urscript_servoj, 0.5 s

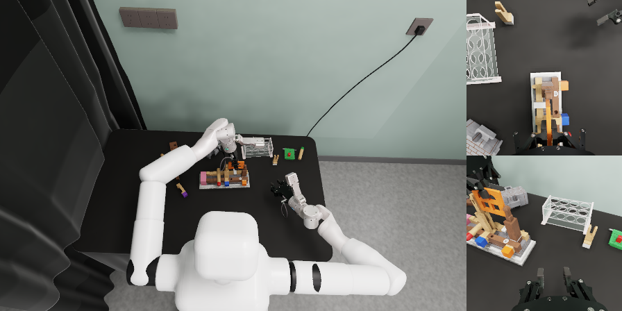R joints 9 81 -41 -119 67 2 -8, 452 -227 141, 79 45 -42, 50 -87 0, 29. L joints -100 3 108 -50 -45 43 -64, 531 -36 189, 3 -25 -97, -100 -9 -1, 6. Camera -137 -11 1309, 53 0 -85, 3 -100 3
servoj([0.1625, 1.4052, -0.7177, -2.0688, 1.1722, 0.0365, -0.1342]) # right
rq_move(150) # right
servoj([-1.7375, 0.0480, 1.8800, -0.8670, -0.7826, 0.7514, -1.1180]) # left
rq_move(234) # left

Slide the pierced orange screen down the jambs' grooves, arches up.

rq_move(146) # right
servoj([-1.7268, 0.0501, 1.8794, -0.8714, -0.7859, 0.7524, -1.1086]) # left
rq_move(240) # left
